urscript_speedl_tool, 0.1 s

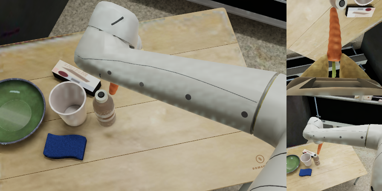R -38 769 470, 8 88 48, -89 -16 44, 31. Camera 1071, 0 91 42, 100 0 0

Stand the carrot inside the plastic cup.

speedl(in_tool([0.100, 0.242, -0.078, -0.16, -0.68, -0.61]), a=5)
rq_move(255)
